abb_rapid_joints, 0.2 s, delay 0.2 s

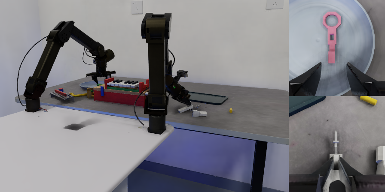R joints 15 73 26 -12 37 48, 277 -344 38, 51 -50 -71, -70 -71 0, 7. L joints -13 122 90 -37 -23 -50, 485 255 39, 40 30 -87, 65 -76 4, 38. Camera -817 -631 371, 88 40 -26, 41 -91 -1
T_ROB_R: MoveAbsJ [14.7,73.4,26.4,-12.4,37.5,48.2], vmax, fine, tool0;
T_ROB_R: g_MoveTo 6.9;
T_ROB_L: MoveAbsJ [-13.2,121.8,90.5,-36.7,-23.2,-50.2], vmax, fine, tool0;
T_ROB_L: g_MoveTo 37.9;

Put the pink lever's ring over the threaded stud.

T_ROB_R: g_MoveTo 0.0;
T_ROB_L: MoveAbsJ [-12.6,123.4,90.2,-34.1,-24.3,-49.4], vmax, fine, tool0;
T_ROB_L: g_MoveTo 38.1;
